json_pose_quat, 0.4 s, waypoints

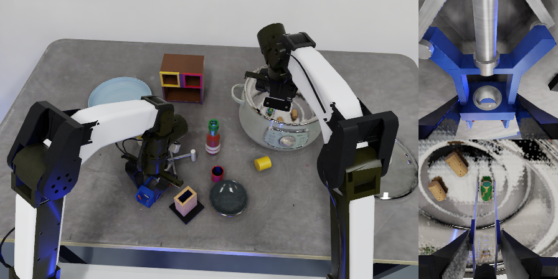R 517 -192 140, 42 -12 -90, 26 97 -1, 29. L 253 133 23, -34 18 -92, -46 -89 0, 46. Camera -78 -30 726, 58 2 -81, 5 -100 1
{"right": {"position": [0.517, -0.192, 0.140], "rotation": [0.221, 0.126, 0.966, -0.035], "gripper": 0.029}, "left": {"position": [0.253, 0.133, 0.023], "rotation": [0.049, -0.952, 0.234, 0.192], "gripper": 0.046}}

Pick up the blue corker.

{"right": {"gripper": 0.000}, "left": {"gripper": 0.000}}
